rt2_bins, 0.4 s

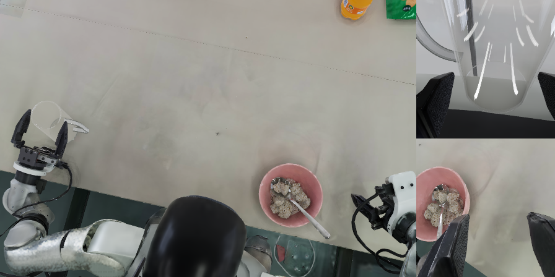R 238 -266 128, 45 53 -72, 56 -80 -23, 49. L 182 392 111, 96 -1 28, 1 100 -1, 74. Camera 29 -11 1057, 23 8 -97, 32 -95 0

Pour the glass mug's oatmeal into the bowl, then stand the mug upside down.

0 128 128 128 128 128 128 96 108 129 141 129 128 129 0
